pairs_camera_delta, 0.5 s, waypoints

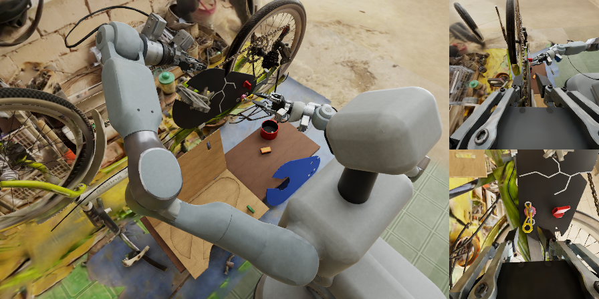R 128 -217 1220, -94 -31 13, 10 -61 -79, 42. L -73 -267 916, 58 -6 81, 65 63 -42, 26. Camera 1436, 0 -55 -84

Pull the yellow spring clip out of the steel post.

R: position x=-7 y=-2 z=+2 rotation rx=+0.0 ry=+0.2 rz=-0.1 grip=-42 | L: position x=-1 y=+0 z=+1 rotation rx=-0.1 ry=+0.0 rz=-0.1 grip=-1
